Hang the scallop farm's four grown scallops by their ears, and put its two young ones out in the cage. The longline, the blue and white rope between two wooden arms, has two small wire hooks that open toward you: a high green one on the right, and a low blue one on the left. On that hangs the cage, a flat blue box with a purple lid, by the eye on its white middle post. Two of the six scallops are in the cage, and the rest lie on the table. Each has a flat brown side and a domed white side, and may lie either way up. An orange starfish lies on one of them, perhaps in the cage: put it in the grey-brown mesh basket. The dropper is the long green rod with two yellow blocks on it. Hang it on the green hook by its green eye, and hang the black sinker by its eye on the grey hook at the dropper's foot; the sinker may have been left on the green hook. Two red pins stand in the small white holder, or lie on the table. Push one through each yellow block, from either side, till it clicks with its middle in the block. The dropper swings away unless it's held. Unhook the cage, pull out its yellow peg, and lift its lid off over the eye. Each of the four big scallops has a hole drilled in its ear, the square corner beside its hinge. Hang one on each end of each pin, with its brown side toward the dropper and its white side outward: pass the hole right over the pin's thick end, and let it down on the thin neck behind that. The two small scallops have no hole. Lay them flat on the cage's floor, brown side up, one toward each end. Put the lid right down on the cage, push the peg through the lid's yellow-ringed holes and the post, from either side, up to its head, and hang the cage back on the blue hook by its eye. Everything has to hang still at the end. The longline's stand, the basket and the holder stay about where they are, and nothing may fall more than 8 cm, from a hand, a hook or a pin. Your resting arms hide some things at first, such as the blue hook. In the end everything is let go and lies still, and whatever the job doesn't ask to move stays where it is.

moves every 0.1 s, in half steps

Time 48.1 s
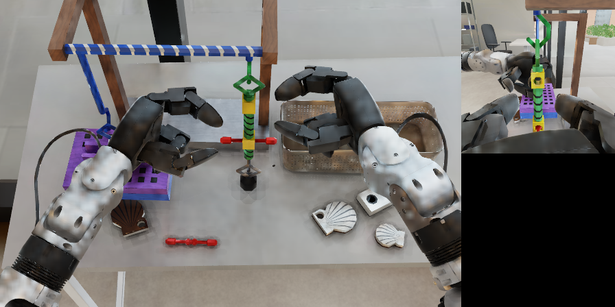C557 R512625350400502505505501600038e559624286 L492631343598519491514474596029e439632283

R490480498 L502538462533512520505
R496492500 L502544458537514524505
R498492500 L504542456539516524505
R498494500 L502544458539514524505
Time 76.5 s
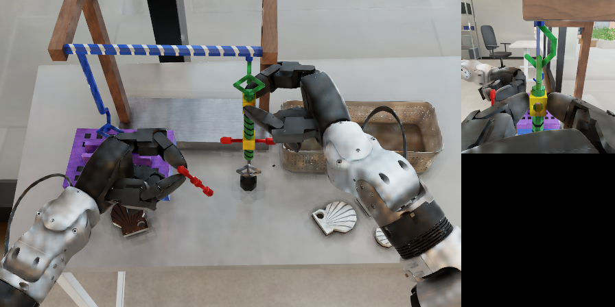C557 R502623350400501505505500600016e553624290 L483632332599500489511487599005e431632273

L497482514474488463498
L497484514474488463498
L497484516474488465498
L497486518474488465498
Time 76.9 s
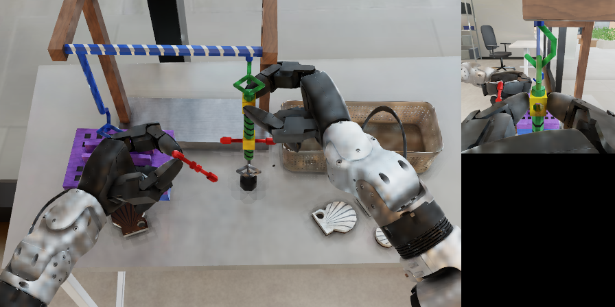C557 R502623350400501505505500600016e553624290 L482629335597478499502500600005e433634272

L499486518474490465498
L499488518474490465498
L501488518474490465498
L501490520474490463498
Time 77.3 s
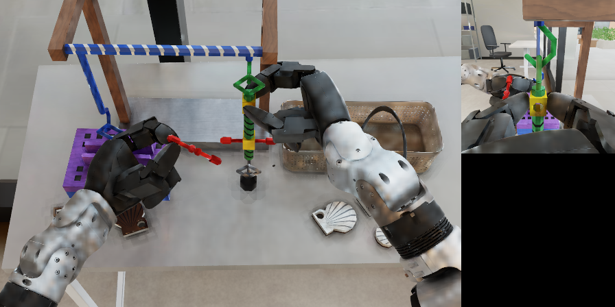C557 R502623350400501505505500600016e553624290 L482627339590458510496515599005e436637273

L503490520474490463498
L503492522474490463498
L505490522476492465498
L507492524476494463498
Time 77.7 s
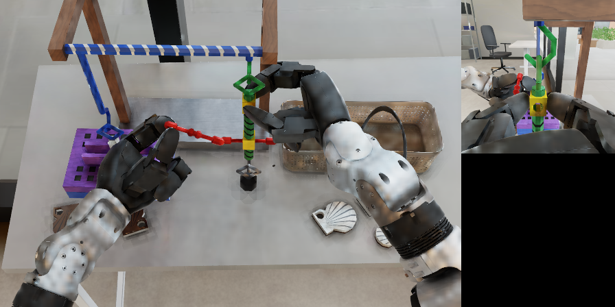C557 R502623350400501505505500600016e553624290 L481625343577442524493531595005e440640274

L509492524476494463498
L507492522478494465498
L509492518483496471498
L509492516485496475498
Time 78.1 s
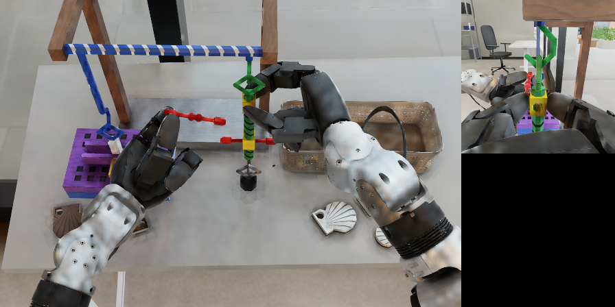C557 R502623350400501505505500600016e553624290 L481624347563431536496544590005e445642275

L509492516487496477498
L511494513487498477498
L511494513487498477498
L512494509489500483498
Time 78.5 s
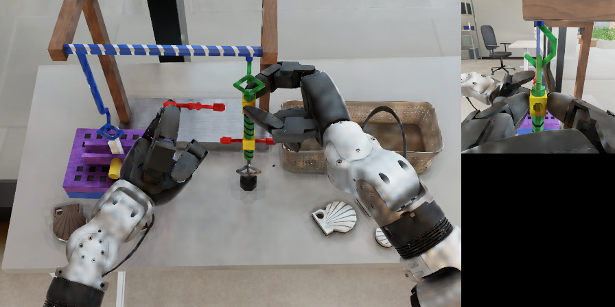C557 R502623350400501505505500600016e553624290 L481624350551427545498551586005e448643276

L512494503496502490498e522506503
L512494499e516506501
L512496495
L512500495
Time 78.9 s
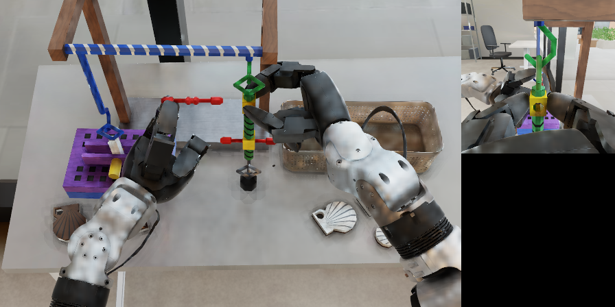C557 R502623350400501505505500600016e553624290 L480623351548425546500553585005e451644276

L516500495
L516500495
L516498495
L512498495
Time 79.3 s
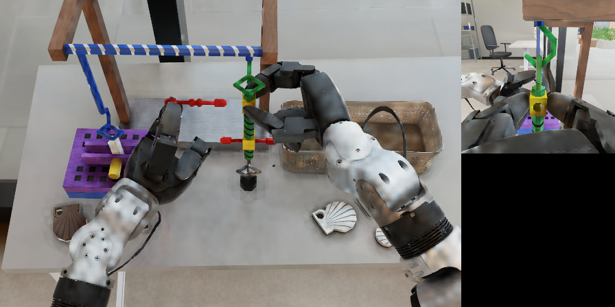C557 R502623350400501505505500600016e553624290 L482624351549426546501553585005e451644276

L508496498
L504496498
hold
hold
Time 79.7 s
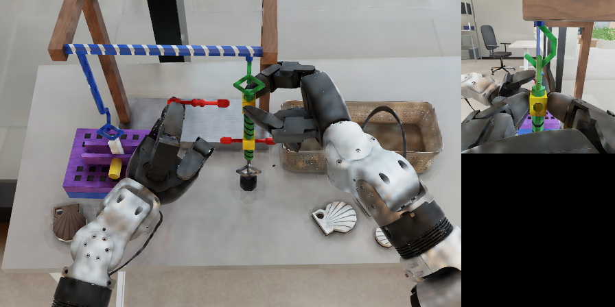C557 R502623350400501505505500600016e553624290 L482623350549426545501552585005e451644276

hold
hold
L512500499498498500498
L522502499
L528500499
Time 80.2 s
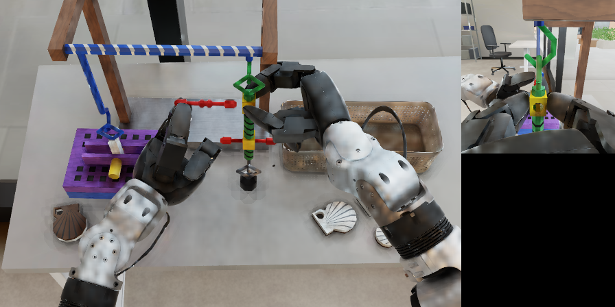C557 R502623350400501505505500600016e553624290 L485623350549426546501553585005e453644276

L526500501498498502498
L526500501
L524500499
L524500499
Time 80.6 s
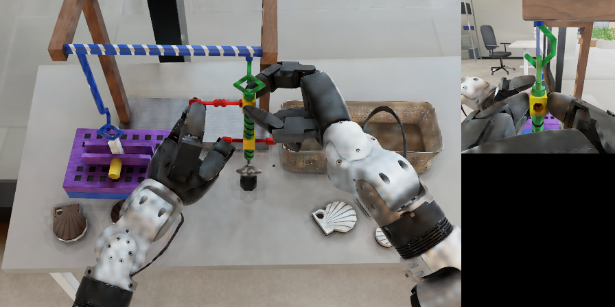C557 R502623350400501506506500600016e553624290 L489623350549427547500554584005e455645277

L526500499
L526500499
L524502499
L516504501
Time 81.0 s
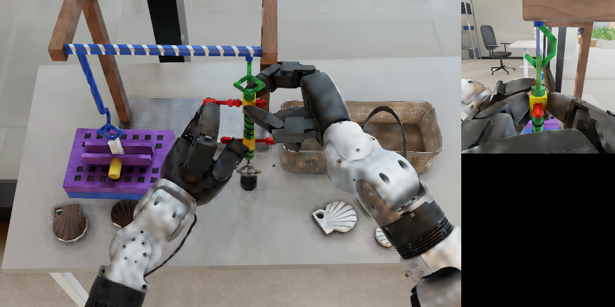C557 R502623350400501506506500600016e553624290 L494623350550426546501553585005e458645277

L514504501
L514504501
L514504499
L516504499
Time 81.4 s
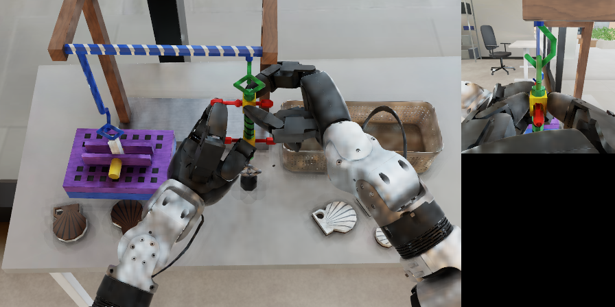C557 R502623350400501506506500600016e553624290 L496623350550427546500554584005e459645277

L516502501
L514502501
L508502500
hold
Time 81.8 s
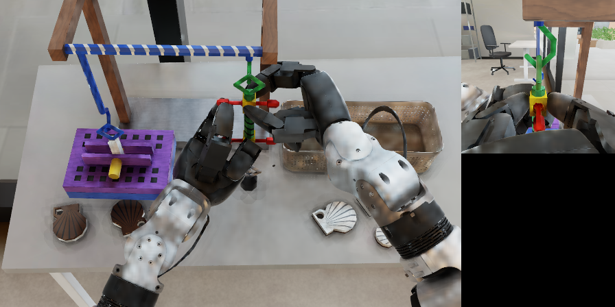C557 R502623350400501506506500600016e553624290 L497623350550427546500554584004e460645278

hold
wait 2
L504502500
L504502500
L504502500
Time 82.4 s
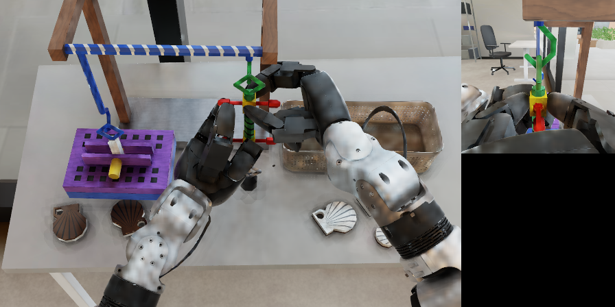C557 R502623350400501506506500600016e553624290 L498623350550427546500554584004e461645278

hold
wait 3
R500502500500500500524 L500502500500500500528
R500500500500500500524 L500502502500500500528
R500500500500500500518 L500500500500500500522
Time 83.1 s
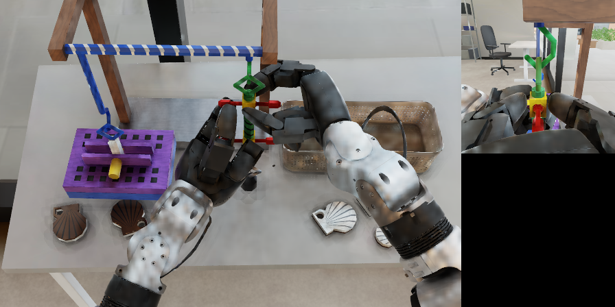C557 R502623350400501506506500600022e553624290 L498623350550427547500554584013e461645278

R500502500498500500513 L500498500500500500515
R500502500500500500509 L500498500500500500511
R500502500500500500507 L500498500500500500509
R500502500500500500506 L500498500502500498507
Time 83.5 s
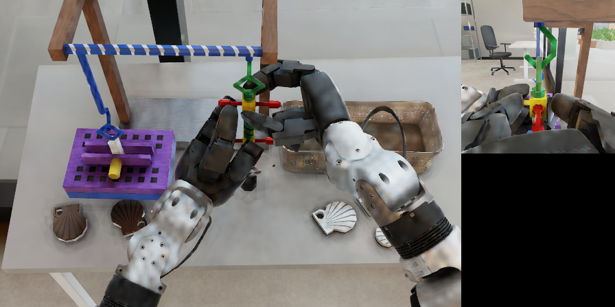C557 R502623350400501505505500600029e553624290 L498624350550427547500554584022e461645278

R502502500500500500506 L500498500502500498506
R502502500500500500505 L500498500500500500506
R502502500500500500505 L498500500500500500506
R522502499500502498505 L478504499500500500506
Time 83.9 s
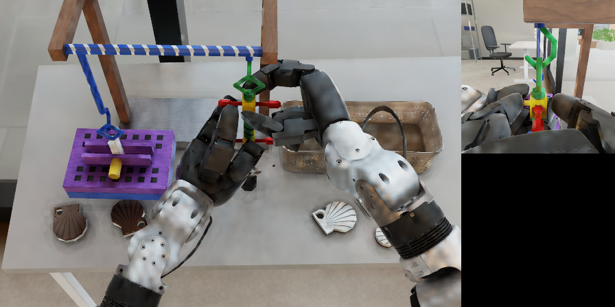C557 R502623350400501505505500600030e554624289 L498623350550427547500554584023e460645277

R542502498500502498505 L458506496502500500505
R560496489502502500505 L437502487502500506505
R563494479502500502505 L429494477502502508505
R562488463506500506500 L430480465505506516505
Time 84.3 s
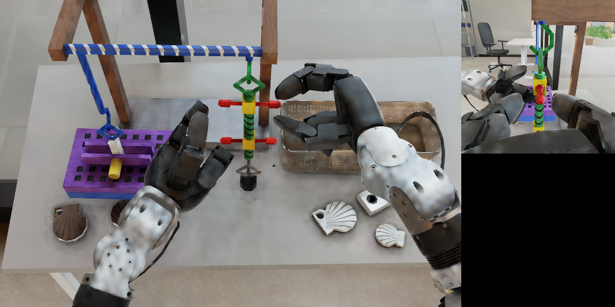C557 R513624348400503508508499600030e560625285 L487624347554429545497552585023e453645275

R560484455508500508500 L432472461505508522505
R542482460508500508500 L448474467505508518505
R538476456510498509500 L452470466505508518505
R543480448510500509500 L446468465505506522505
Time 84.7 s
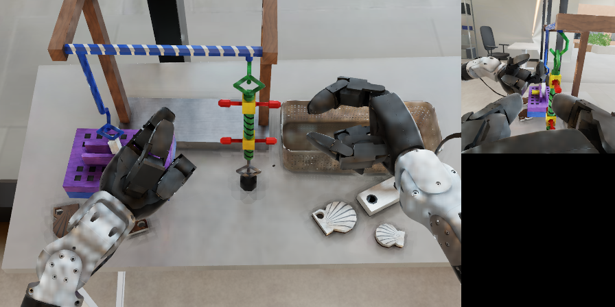C557 R522623341400499509509496600030e567626276 L478619341566436540494548587023e442642271

R543480448510502507500 L446470467505506524505e457482478
R543474448514500509500 L450472470505506524505e465482484
R547474446514502509500 L451478474505506526505
R546478450512502509500 L453484478505506526505
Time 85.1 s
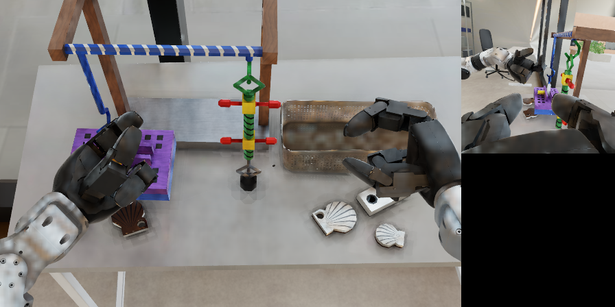C557 R531621331401494510511491599030e573627266 L471615336577447535490544589023e435638268

R524478469510500505500 L455490486505506528505
R509482488506500504500 L458498492508508532505
R504492496 L456508500508506538505e476470501
R504500498 L454514506508506540505e480472505
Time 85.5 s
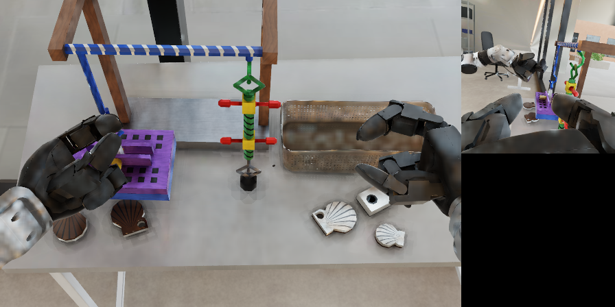C557 R532618329401492509510487599030e574626262 L466615334587459527489538592023e429632267

R504502500 L454514508508504542505
R504502500 L452514508508504544505
R504502500 L454512508510504542505
R502502500 L456514508510506542505
